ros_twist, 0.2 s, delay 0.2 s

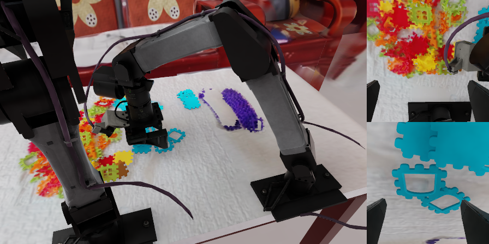R 232 62 39, 4 -6 -100, 100 -1 5, 74. L 270 274 302, 46 -1 -89, -1 -100 1, 87. Camera -278 136 529, 73 -21 -65, -27 -96 0

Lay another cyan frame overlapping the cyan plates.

right_twist: {linear: {x: -0.007, y: -0.011, z: -0.022}, angular: {x: -0.01, y: 0.01, z: 0.01}}
right_gripper: {position: 0.075}
left_twist: {linear: {x: 0.000, y: 0.000, z: 0.000}, angular: {x: 0.00, y: 0.00, z: 0.00}}
left_gripper: {position: 0.087}
